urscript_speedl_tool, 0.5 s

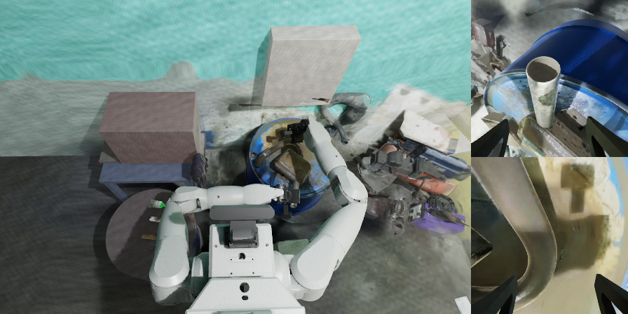R 360 1292 883, -22 93 28, -21 -33 92, 68. L 314 1268 487, 43 87 23, -90 41 14, 67. Camera 1438, 2 87 50, 100 -2 0

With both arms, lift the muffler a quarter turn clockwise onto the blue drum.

speedl(in_tool([-0.010, -0.032, 0.113, 0.01, 0.00, 0.00]), a=5) # right
rq_move(59) # right
speedl(in_tool([-0.011, -0.018, 0.119, 0.01, 0.01, 0.00]), a=5) # left
rq_move(58) # left
